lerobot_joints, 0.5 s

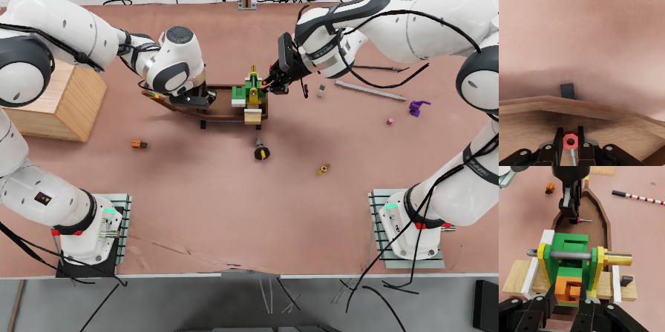R joints 44 12 -2 -129 82 148 -119, 411 -58 170, 1 71 -71, 100 -1 0, 29. L joints -27 16 -14 -133 8 150 139, 397 176 78, 2 0 -100, 12 99 0, 20. Camera -225 8 1027, 37 -1 -93, -2 -100 0
{"right_j1.pos": 44.5, "right_j2.pos": 12.1, "right_j3.pos": -2.2, "right_j4.pos": -129.2, "right_j5.pos": 82.3, "right_j6.pos": 148.4, "right_j7.pos": -118.7, "right_grip.pos": 33, "left_j1.pos": -26.7, "left_j2.pos": 16.4, "left_j3.pos": -13.6, "left_j4.pos": -133.2, "left_j5.pos": 8.3, "left_j6.pos": 150.1, "left_j7.pos": 139.2, "left_grip.pos": 22}

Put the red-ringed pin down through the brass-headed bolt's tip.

{"right_j1.pos": 44.5, "right_j2.pos": 12.1, "right_j3.pos": -2.2, "right_j4.pos": -129.2, "right_j5.pos": 82.3, "right_j6.pos": 148.4, "right_j7.pos": -118.7, "right_grip.pos": 0, "left_j1.pos": -24.6, "left_j2.pos": 7.3, "left_j3.pos": -16.9, "left_j4.pos": -131.8, "left_j5.pos": -2.7, "left_j6.pos": 140.9, "left_j7.pos": 143.3, "left_grip.pos": 0}
